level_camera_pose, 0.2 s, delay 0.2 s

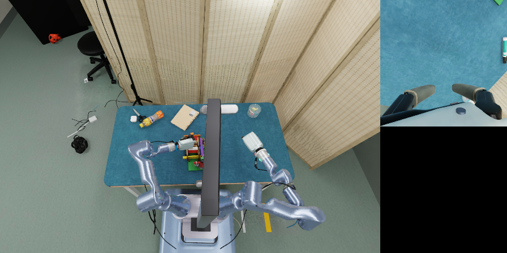R 343 1133 523, 3 95 32, -55 -25 79, 24, tips -6 73 133, -4 121 140, -12 86 85, -30 86 81, -49 91 78. L -33 1247 620, 3 52 85, 99 11 -10, 32, tips -8 67 135, -6 123 142, 5 86 85, 23 87 81, 41 93 78. Camera 1403, -1 87 49, 100 1 0
R586783381503595532445475579024t500500500i500500500m500500500r500500500l500500500 L492812405503552585599511490032t500500500i500500500m500500500r500500500l500500500

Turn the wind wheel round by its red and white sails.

R586783381503595532445475579028i500499500 L492807403503552586599512489030
